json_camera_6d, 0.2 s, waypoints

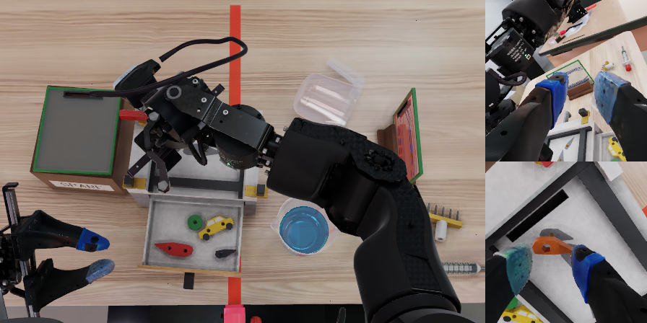R -99 -28 800, -16 15 98, 69 -69 22, 27. L -141 97 569, 100 -7 1, 6 95 30, 20. Camera 896, 0 -29 -96
{"right": {"position": [-0.099, -0.028, 0.800], "rotation": [-0.706, -0.708, -0.005, 0.690, -0.690, 0.219], "gripper": 0.027}, "left": {"position": [-0.141, 0.097, 0.569], "rotation": [0.031, 0.295, -0.955, 0.060, 0.953, 0.297], "gripper": 0.020}}

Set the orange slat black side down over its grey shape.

{"right": {"position": [-0.097, -0.025, 0.807], "rotation": [-0.703, -0.711, -0.005, 0.693, -0.686, 0.222], "gripper": 0.016}, "left": {"position": [-0.140, 0.097, 0.569], "rotation": [0.030, 0.296, -0.955, 0.060, 0.953, 0.298], "gripper": 0.020}}
